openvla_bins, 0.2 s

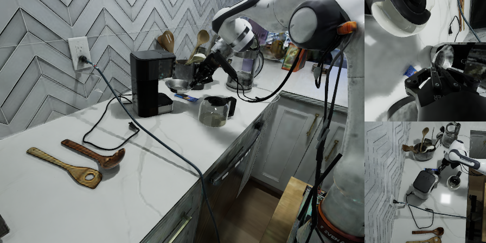R 48 -171 951, -66 72 22, -70 -47 -53, 6. Camera 468, 6 -85 -53

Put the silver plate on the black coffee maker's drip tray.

108 135 127 128 127 127 0
